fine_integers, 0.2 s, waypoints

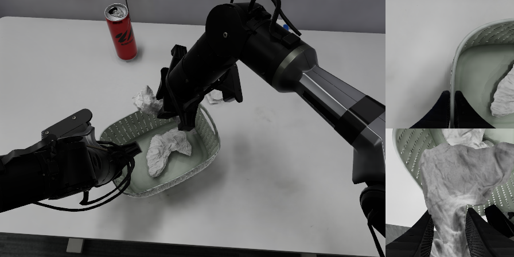R 304 58 201, -1 48 -88, -98 -18 -9, 27. L 212 158 123, 34 5 -94, 51 -85 14, 3. Camera 24 -12 678, 45 3 -89, 8 -100 0
30435,5842,20092,-21062,17227,4541,2723,21220,15787,12267,29307,8481,5399,333

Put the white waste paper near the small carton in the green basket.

29163,6083,13268,-24113,16330,2375,0,21216,15784,12266,29309,8483,5395,0
